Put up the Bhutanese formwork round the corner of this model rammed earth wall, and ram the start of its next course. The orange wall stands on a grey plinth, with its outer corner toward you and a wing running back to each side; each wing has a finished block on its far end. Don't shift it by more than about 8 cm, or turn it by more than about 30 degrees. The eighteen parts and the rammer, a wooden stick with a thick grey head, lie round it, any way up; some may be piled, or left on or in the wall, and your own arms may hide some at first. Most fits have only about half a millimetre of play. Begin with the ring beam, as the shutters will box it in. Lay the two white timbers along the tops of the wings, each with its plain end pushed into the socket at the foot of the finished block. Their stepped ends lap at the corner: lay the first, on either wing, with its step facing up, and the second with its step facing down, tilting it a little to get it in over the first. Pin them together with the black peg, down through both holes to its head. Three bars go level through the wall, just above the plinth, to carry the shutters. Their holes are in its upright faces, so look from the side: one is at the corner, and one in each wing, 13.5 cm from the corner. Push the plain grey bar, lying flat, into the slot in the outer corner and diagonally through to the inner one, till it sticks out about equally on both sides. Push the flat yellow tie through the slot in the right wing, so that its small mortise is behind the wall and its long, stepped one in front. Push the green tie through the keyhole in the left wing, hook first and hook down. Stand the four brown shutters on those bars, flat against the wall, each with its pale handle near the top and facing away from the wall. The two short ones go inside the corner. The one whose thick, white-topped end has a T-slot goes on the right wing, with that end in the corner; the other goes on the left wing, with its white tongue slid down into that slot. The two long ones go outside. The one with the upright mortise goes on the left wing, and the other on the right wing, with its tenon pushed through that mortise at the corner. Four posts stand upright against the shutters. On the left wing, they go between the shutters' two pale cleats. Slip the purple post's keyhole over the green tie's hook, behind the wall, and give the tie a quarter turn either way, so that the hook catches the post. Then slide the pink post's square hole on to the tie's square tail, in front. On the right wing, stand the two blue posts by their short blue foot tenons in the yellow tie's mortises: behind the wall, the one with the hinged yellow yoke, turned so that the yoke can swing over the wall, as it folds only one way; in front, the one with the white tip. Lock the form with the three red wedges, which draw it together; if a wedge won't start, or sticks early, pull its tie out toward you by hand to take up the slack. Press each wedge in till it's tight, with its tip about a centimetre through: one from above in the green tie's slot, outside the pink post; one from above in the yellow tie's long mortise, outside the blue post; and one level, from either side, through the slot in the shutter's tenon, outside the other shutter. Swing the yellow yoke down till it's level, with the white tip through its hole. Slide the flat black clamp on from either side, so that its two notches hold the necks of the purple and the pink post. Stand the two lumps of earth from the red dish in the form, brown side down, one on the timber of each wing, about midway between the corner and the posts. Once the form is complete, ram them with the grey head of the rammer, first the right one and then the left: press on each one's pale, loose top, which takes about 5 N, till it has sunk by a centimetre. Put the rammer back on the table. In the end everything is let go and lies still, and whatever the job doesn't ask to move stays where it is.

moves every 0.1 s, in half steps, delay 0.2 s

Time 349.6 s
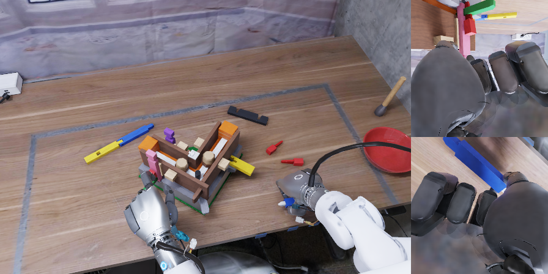C556 R558711332513599502511501401020e643629276 L474685333501561579420453537026e468665192

hold
R493474504499500504490
R486450509498498508490
R464430522500496518490
R444426528502494527490
R441436540503500521490e497504503
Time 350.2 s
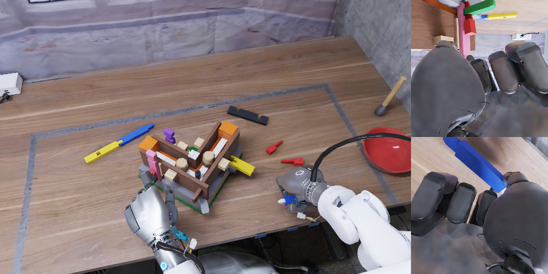C556 R556706332509600500512499401020e644626277 L474685333501561579420453537026e468665192

R448450545505506515490e479552503
R447462543503508515490
R471480528500506508490
R468478532502506509490
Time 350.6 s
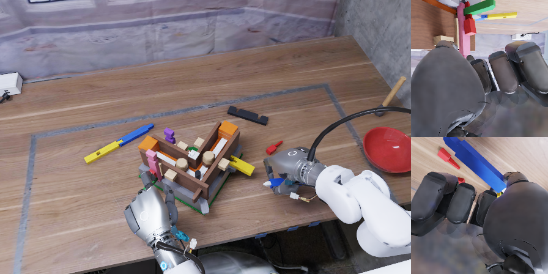C556 R545694339495600502511502401020e643627279 L474685333501561579420453537026e468665192

R457476535503508513490
R445468543504508517490e459558509
R467482525502506511490e471542499
R463476526502506519490
